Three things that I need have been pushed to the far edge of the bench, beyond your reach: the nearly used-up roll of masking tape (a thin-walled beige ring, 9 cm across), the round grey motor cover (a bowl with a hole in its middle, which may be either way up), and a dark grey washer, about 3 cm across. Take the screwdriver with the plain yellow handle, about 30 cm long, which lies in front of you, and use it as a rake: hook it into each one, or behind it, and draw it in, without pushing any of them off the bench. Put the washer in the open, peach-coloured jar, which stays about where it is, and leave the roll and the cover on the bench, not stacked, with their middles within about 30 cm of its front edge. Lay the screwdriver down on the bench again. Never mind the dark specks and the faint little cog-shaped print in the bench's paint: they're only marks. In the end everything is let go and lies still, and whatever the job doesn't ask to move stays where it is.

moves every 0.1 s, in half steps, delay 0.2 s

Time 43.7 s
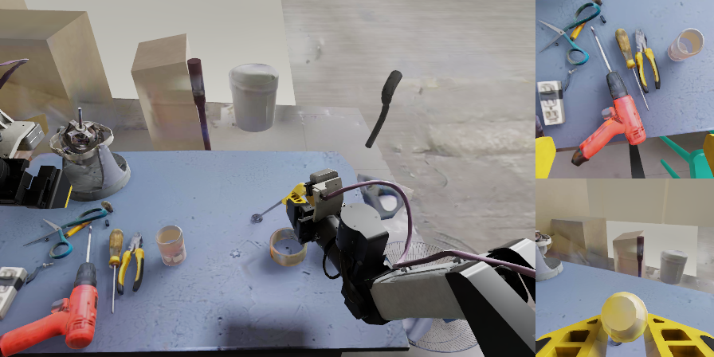C541 R515624382457499590590498543022 L409605356506589544600497491094

R447482415496476501490
R440482405496474501490
R457438439496480501490
R474394472497488504490
R485360496499494504490
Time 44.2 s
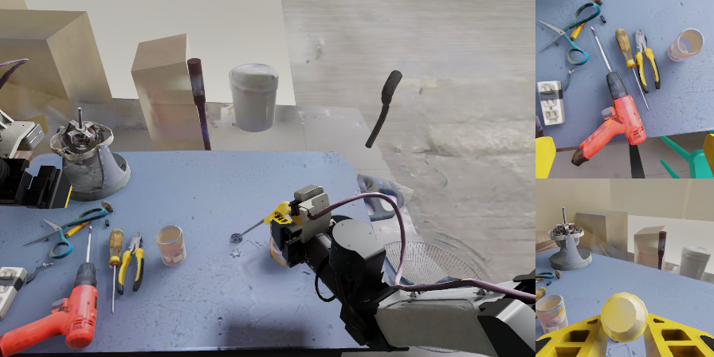C541 R505624367446504584584498554022 L409605356506589544600497491094

R486336502505496507490
R491374494505496507490
R494422487503496507490
R496460485501496504490
R496464485503496507490
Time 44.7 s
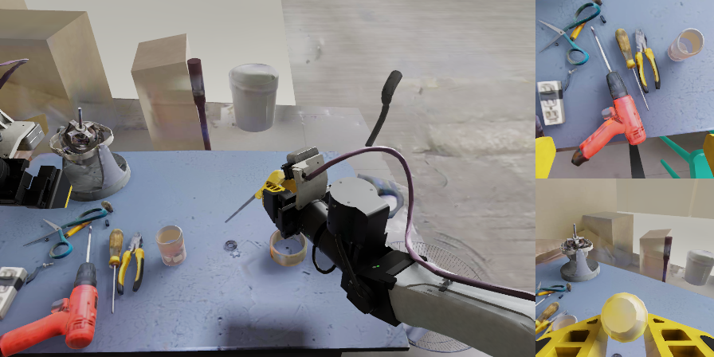C541 R503606369445505584584498555022 L409605356506589544600497491094

R496452487509496509490
R496444487512496512490
R496440487512496512490
R496442487512496512490
R496442487512496512490
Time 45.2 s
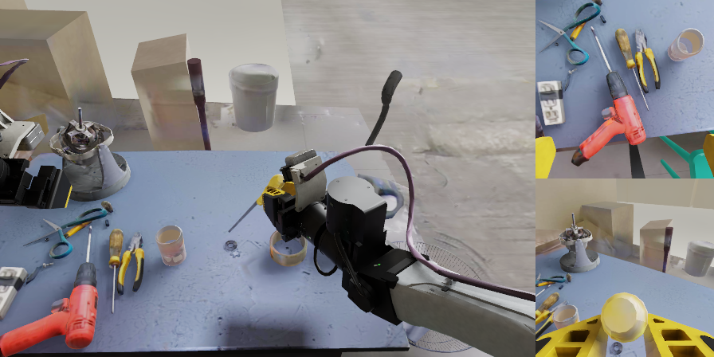C541 R504609369446510583584499555022 L409605356506589544600497491094

R496440487512496512490
R496440487512496512490
R496440487512496512490
R496440487514496512490
R496438487514496512490
R496440487514496512490
R496440487514496512490
R496440487514496512490
R496440487514496512490
R496440487514496512490
R498444489513496510490
R499454496511498508490
R498472500507498505490
